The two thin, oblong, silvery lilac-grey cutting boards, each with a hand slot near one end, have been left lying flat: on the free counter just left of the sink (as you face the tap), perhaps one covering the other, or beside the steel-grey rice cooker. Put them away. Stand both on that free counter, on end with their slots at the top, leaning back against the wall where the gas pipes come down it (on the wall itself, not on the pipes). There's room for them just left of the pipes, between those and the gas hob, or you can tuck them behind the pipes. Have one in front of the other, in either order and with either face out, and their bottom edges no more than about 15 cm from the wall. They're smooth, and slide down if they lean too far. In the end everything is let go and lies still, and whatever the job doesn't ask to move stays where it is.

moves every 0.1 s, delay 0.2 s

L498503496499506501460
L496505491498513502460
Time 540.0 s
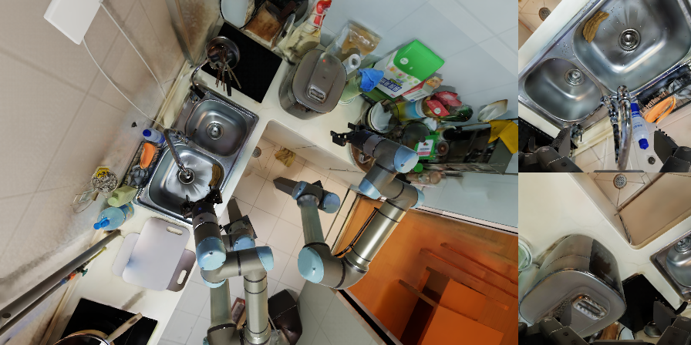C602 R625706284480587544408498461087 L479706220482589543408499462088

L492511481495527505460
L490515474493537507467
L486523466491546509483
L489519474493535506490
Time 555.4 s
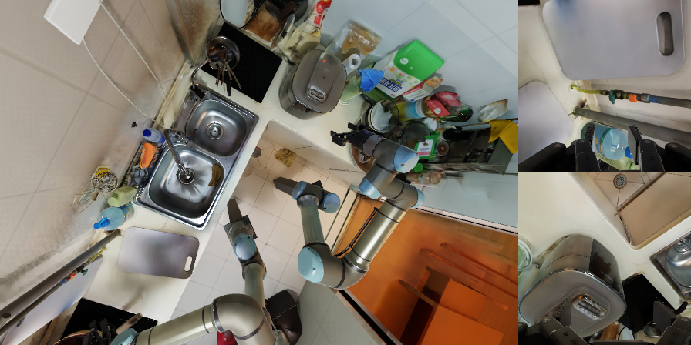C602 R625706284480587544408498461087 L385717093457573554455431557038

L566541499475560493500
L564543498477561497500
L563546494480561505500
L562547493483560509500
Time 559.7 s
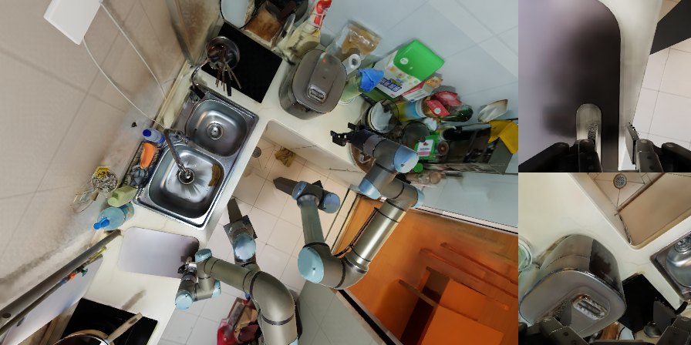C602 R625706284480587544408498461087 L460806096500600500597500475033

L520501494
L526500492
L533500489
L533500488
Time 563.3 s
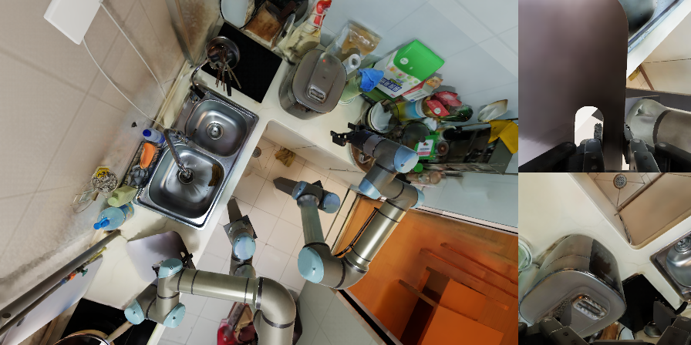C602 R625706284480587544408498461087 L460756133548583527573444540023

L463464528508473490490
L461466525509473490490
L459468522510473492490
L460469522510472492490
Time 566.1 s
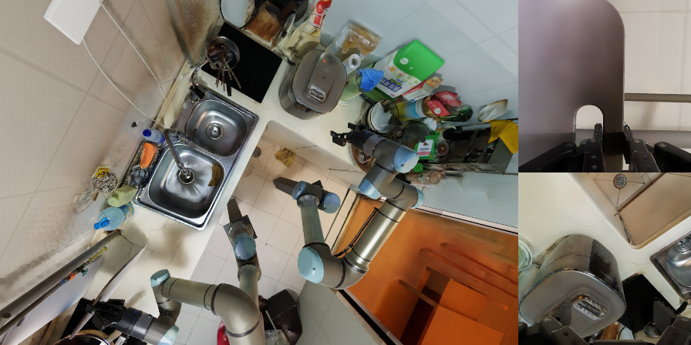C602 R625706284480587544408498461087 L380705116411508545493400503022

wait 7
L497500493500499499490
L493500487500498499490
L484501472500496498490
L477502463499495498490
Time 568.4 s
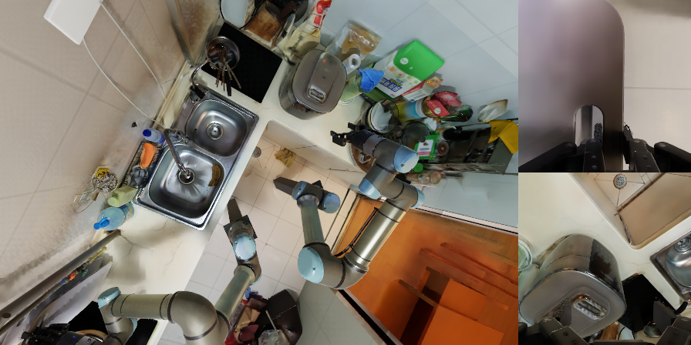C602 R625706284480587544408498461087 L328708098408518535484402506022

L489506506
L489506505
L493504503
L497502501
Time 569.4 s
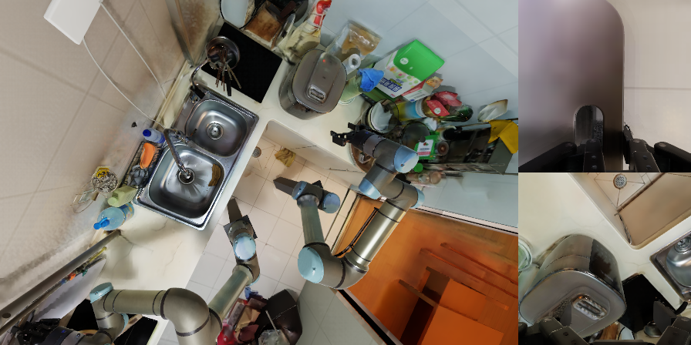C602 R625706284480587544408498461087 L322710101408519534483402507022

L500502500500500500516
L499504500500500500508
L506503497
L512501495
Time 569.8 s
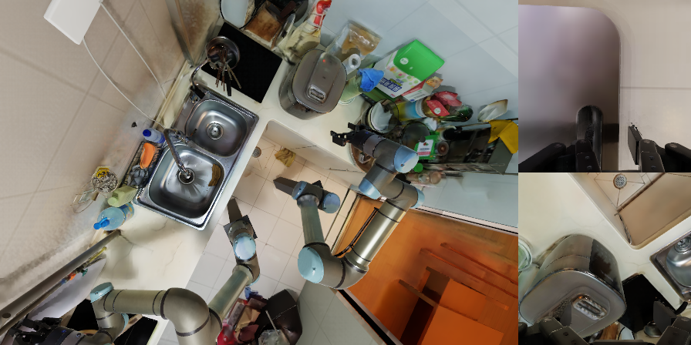C602 R625706284480587544408498461087 L322710101408518534483402507038

L521498492
L525495490
L536494487
L543492486
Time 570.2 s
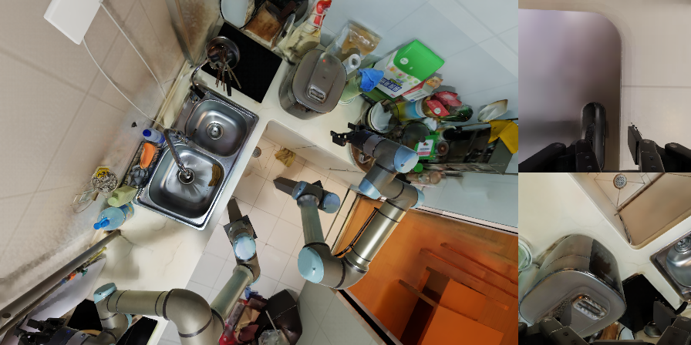C602 R625706284480587544408498461087 L328710099408518534483402507038

L548491486
L547491487
L537493490
L527495493
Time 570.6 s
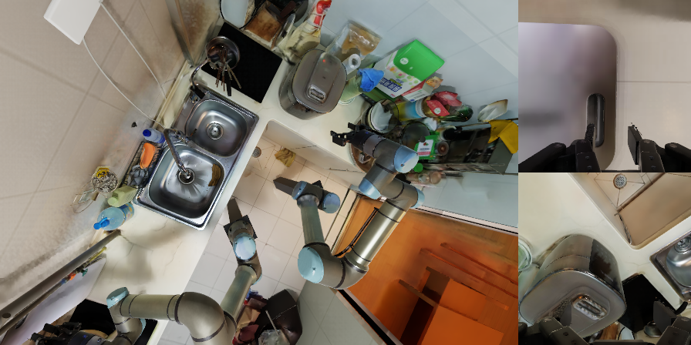C602 R625706284480587544408498461087 L344707095408518534483402507038

L513498497
L506499498
hold
hold
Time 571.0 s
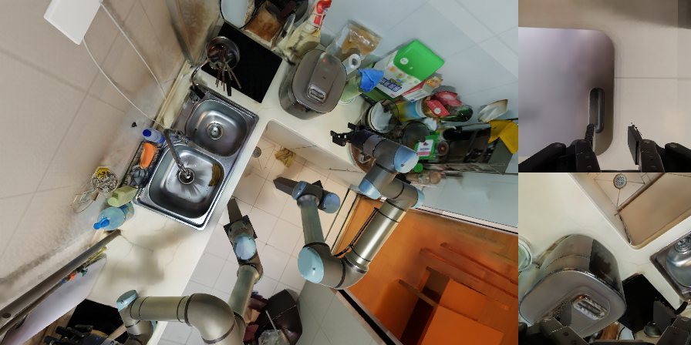C602 R625706284480587544408498461087 L350706093408518534483402507038

hold
hold
hold
hold
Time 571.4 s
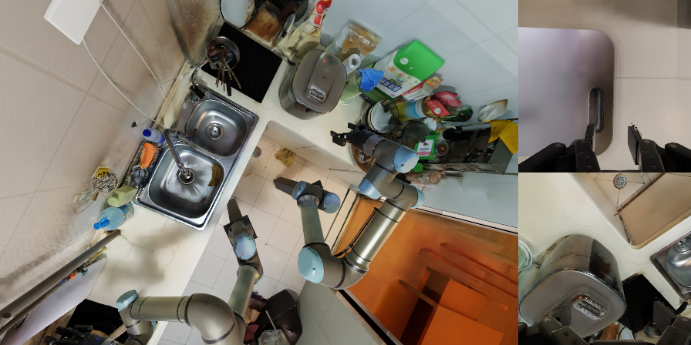C602 R625706284480587544408498461087 L350706093408518534483402507038

hold
hold
hold
hold
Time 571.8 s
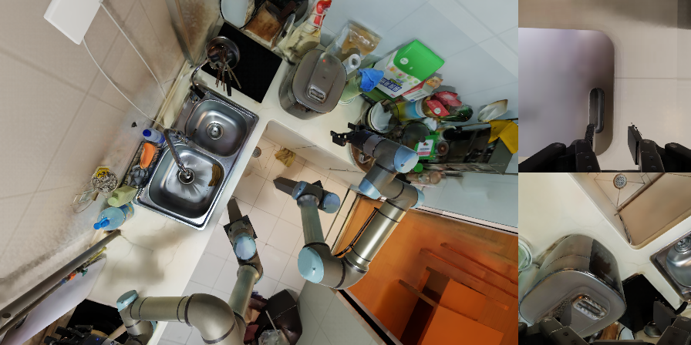C602 R625706284480587544408498461087 L350706093408518534483402507038

hold
hold
hold
hold
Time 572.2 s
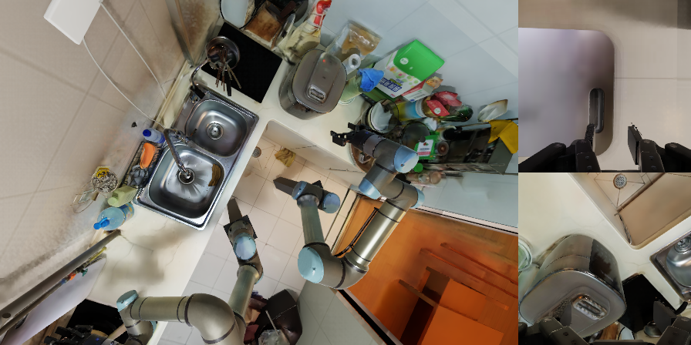C602 R625706284480587544408498461087 L350706093408518534483402507038

done
